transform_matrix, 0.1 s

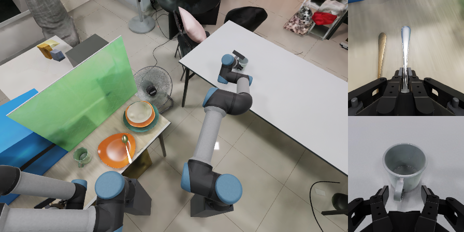R 970 -491 74, 50 -50 -70, -71 -71 0, 56. L -54 602 38, 40 30 -87, 60 -80 0, 7. Camera -143 -17 1229, 49 1 -87, 3 -100 1
right matrix: 0.499 -0.707 0.502 0.970 -0.497 -0.707 -0.503 -0.491 0.710 0.001 -0.704 0.074; gripper: 0.056
left matrix: 0.693 0.603 0.396 -0.054 0.522 -0.798 0.301 0.602 0.497 -0.002 -0.867 0.038; gripper: 0.007

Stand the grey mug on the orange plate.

right matrix: 0.501 -0.705 0.501 0.971 -0.496 -0.709 -0.502 -0.496 0.709 0.003 -0.705 0.067; gripper: 0.034
left matrix: 0.693 0.603 0.396 -0.054 0.521 -0.798 0.304 0.603 0.499 -0.005 -0.867 0.028; gripper: 0.000
